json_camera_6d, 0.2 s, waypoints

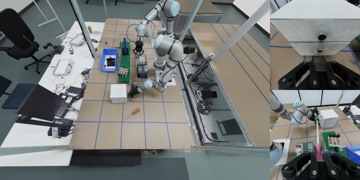R 32 -376 1090, -13 92 38, -99 -15 3, 20. L -70 61 1099, -68 39 62, -6 -88 48, 31. Camera 1032, 5 -49 -87
{"right": {"position": [0.032, -0.376, 1.090], "rotation": [-0.080, 0.371, -0.925, -0.989, -0.146, 0.027], "gripper": 0.020}, "left": {"position": [-0.070, 0.061, 1.099], "rotation": [-0.730, -0.289, -0.619, -0.061, -0.875, 0.480], "gripper": 0.031}}

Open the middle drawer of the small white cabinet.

{"right": {"position": [0.032, -0.376, 1.089], "rotation": [-0.091, 0.371, -0.924, -0.987, -0.157, 0.034], "gripper": 0.000}, "left": {"position": [-0.074, 0.062, 1.102], "rotation": [-0.729, -0.291, -0.620, -0.060, -0.875, 0.481], "gripper": 0.032}}
